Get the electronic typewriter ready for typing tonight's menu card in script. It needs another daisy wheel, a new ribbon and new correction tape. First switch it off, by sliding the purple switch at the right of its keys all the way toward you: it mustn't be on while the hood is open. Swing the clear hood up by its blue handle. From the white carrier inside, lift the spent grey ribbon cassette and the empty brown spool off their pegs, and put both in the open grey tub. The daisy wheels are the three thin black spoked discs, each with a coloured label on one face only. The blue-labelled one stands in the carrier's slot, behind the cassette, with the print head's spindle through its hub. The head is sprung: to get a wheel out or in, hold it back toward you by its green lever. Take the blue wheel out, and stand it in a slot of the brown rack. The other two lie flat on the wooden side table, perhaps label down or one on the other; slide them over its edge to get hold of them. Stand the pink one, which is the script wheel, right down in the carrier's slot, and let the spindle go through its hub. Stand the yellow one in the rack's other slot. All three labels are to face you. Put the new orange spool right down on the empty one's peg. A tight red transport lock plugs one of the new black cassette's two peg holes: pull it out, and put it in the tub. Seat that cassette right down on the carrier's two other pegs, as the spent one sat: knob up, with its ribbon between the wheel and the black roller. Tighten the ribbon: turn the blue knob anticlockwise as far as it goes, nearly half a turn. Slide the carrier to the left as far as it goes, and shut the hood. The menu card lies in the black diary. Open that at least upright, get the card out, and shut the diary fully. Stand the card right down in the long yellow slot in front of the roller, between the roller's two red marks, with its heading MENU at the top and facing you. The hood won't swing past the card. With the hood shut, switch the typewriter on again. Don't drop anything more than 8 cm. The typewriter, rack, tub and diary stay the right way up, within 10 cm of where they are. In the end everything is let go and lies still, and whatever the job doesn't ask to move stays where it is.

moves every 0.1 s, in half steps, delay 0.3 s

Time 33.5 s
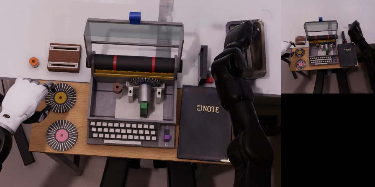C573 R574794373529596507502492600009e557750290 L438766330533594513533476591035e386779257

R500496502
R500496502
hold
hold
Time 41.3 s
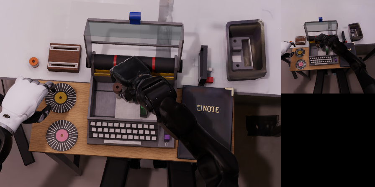C573 R485787342449584480465501594038e541766284 L438766330533594513533476591035e386779257

R498496502500500500486
R498496504502500500486
R498496502
R498496502
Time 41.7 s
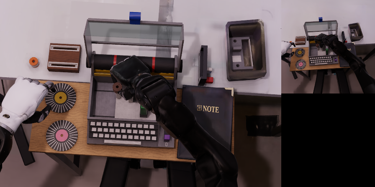C573 R485788342450584480465502594025e540765284 L438766330533594513533476591035e386779257

R498496504
R498496502
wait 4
R502480502
R504462502
R510452501
R514452501504500500490
R543472491512500495490
R569486481518498493490
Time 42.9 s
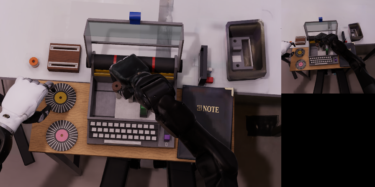C573 R485782343450584481465500594025e542764285 L438766330533594513533476591035e386779257

R565504483512500495490
R571512487508504493490
R577508484509504491490
R585504482511502491490
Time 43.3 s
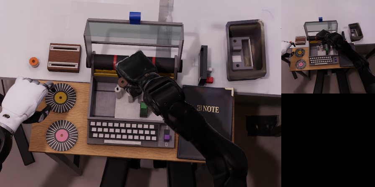C573 R492775342451587491463489592025e549764285 L438766330533594513533476591035e386779257

R565510487506502494490
R568512491503506492490
R575508490505506490490
R587506489507506489490
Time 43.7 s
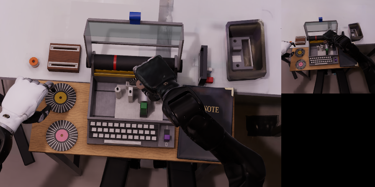C573 R504774340454589500464482592025e560767281 L438766330533594513533476591035e386779257

R566510491501506492490e539512479
R564512497499508490490e535508481
R568512499501508488490
R585512504503510486490
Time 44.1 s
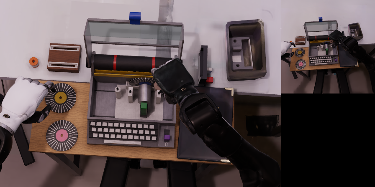C573 R516773339459591507466478591025e568767278 L438766330533594513533476591035e386779257

R562512501499508492490
R561512507499510490490
R567512515499512488490
R580514520499514486490
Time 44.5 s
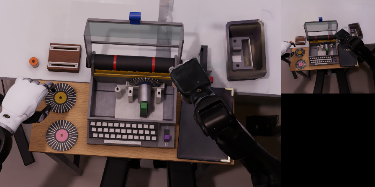C573 R528773340465593511469477592025e575767276 L438766330533594513533476591035e386779257

R561514513497510490490
R557512518497510488490
R564512527497514486490
R573512535497516484490
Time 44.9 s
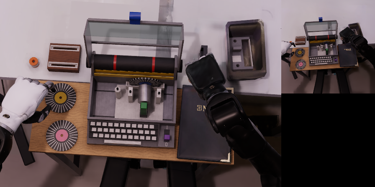C573 R538773343473595515473477594025e579765275 L438766330533594513533476591035e386779257

R550510520497510490490
R548510524497512490490
R557516534497514486490e509476509
R565516539495516484490e505472514
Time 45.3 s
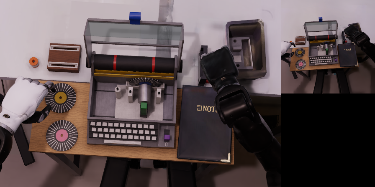C573 R548774349481597517479479596025e582763275 L438766330533594513533476591035e386779257

R567514541495518482490
R565514543497518482490
R559516542497518484490
R538514523495512490490
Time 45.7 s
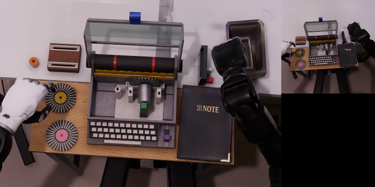C573 R559775356493598519487480597025e582759277 L438766330533594513533476591035e386779257

R536516523495512488490
R547520535495516484490
R551524538495520484490
R545530537495522482490
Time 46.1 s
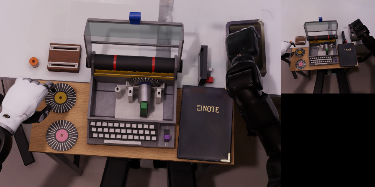C573 R568777363504598519494481598025e578755281 L438766330533594513533476591035e386779257

R539538533495522480490
R515552515493512488490
R496558498494504498490
R495544490
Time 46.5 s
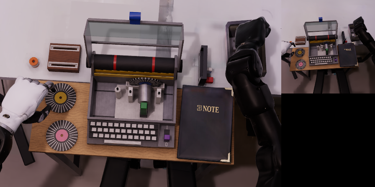C573 R578781371520597516506482598025e572753285 L438766330533594513533476591035e386779257

R505544488
R507542491
R505542492
R503532490
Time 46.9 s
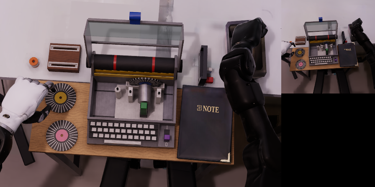C573 R577788372521596515506483598025e566754286 L438766330533594513533476591035e386779257

R503528490
R505526492
R505528492
R505528492
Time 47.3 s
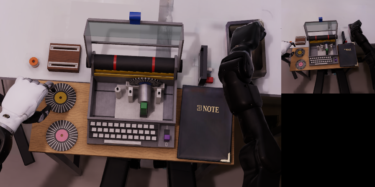C573 R577792372521597515506483598025e564755286 L438766330533594513533476591035e386779257

R503526492
R503526492
R503522492
R505516490
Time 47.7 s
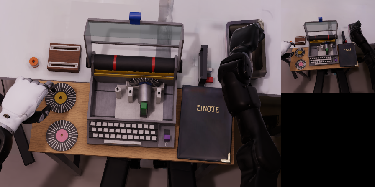C573 R577795372521597515506483598025e563756286 L438766330533594513533476591035e386779257

R505512492
R507510491
R505508492
R505510492
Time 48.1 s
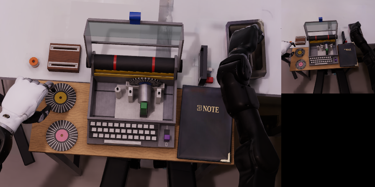C573 R577797372521597515506484598025e562757286 L438766330533594513533476591035e386779257

R506508494
R504506496
hold
hold
R502500498500500500527
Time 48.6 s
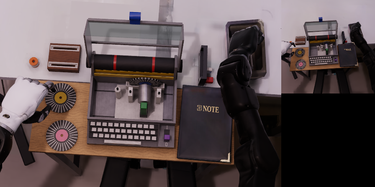C573 R577798371521597514507484599025e562757286 L438766330533594513533476591035e386779257

R500500500500500500527
R502500500500500500515
R500498500500500500505
hold
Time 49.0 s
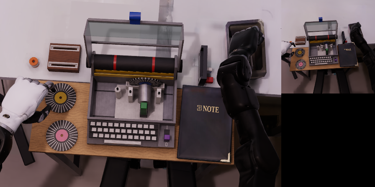C573 R577798371522597513507485599038e562757286 L438766330533594513533476591035e386779257

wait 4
R516504499
R532506496
R536510495
R534514493
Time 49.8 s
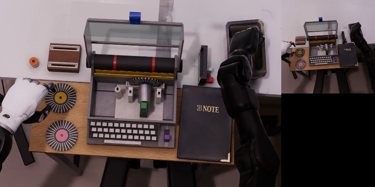C573 R578798371522597513507485599039e563757286 L438766330533594513533476591035e386779257

R524514494
R522512496
R524508496
R528504496
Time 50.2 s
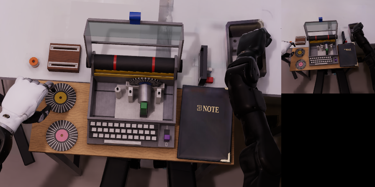C573 R584799370522597514507484599039e566757285 L438766330533594513533476591035e386779257

R532502496
R534500497
R532500498
R528498498
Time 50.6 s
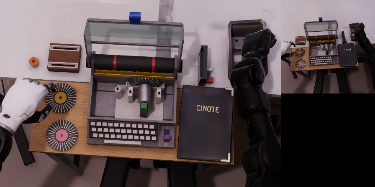C573 R588800370522597514507484599039e567757284 L438766330533594513533476591035e386779257

R522496498
R520498499
R518498501
R518500499
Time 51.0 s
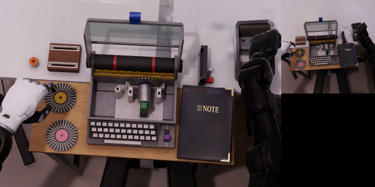C573 R592800370522597513507485599039e569756284 L438766330533594513533476591035e386779257

R516498499
R512500499
R508500499
hold
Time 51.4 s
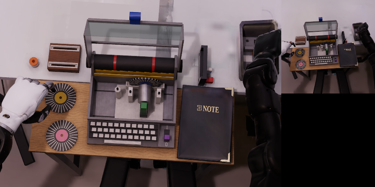C573 R595800369522597513507485599039e570756284 L438766330533594513533476591035e386779257

hold
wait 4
R488484501500500500493 L527504512498498500492
R476468502500500500493 L554508522498498498492
R478472504 L553506516
